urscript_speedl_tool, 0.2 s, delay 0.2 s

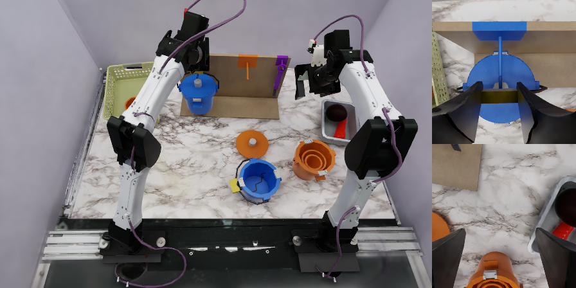R 332 666 578, -7 86 50, 99 0 14, 89. L -67 594 645, 3 63 77, 100 -1 -3, 44. Camera 852, 0 87 49, 100 0 0

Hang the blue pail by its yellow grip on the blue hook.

speedl(in_tool([0.000, 0.000, 0.000, 0.00, 0.00, 0.00]), a=5) # right
rq_move(0) # right
speedl(in_tool([0.004, 0.000, -0.005, 0.01, 0.02, 0.01]), a=5) # left
rq_move(161) # left
